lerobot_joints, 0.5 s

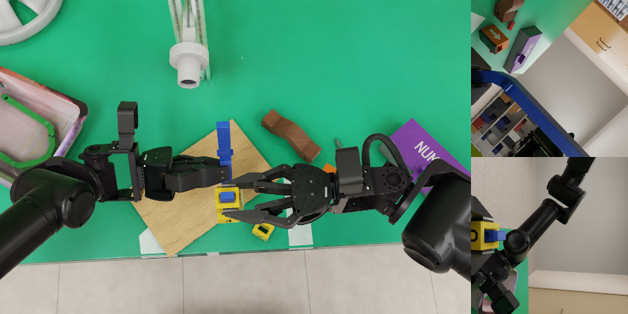R joints -33 -53 54 -114 -54 5 42, 380 3 292, -1 100 -9, 100 1 -1, 30. L joints -54 38 -89 -68 95 9 -58, 467 16 160, 2 -100 0, -71 -1 70, 12. Camera 207 4 978, 33 -1 -94, -4 -100 0
{"right_j1.pos": -32.7, "right_j2.pos": -53.5, "right_j3.pos": 53.6, "right_j4.pos": -113.8, "right_j5.pos": -53.8, "right_j6.pos": 4.7, "right_j7.pos": 41.6, "right_grip.pos": 28, "left_j1.pos": -54.4, "left_j2.pos": 37.5, "left_j3.pos": -89.0, "left_j4.pos": -68.4, "left_j5.pos": 95.1, "left_j6.pos": 9.2, "left_j7.pos": -57.9, "left_grip.pos": 11}

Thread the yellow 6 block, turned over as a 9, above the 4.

{"right_j1.pos": -29.3, "right_j2.pos": -50.6, "right_j3.pos": 55.8, "right_j4.pos": -107.4, "right_j5.pos": -49.1, "right_j6.pos": -1.2, "right_j7.pos": 43.6, "right_grip.pos": 18, "left_j1.pos": -54.4, "left_j2.pos": 37.5, "left_j3.pos": -89.0, "left_j4.pos": -68.4, "left_j5.pos": 95.1, "left_j6.pos": 9.2, "left_j7.pos": -58.0, "left_grip.pos": 0}
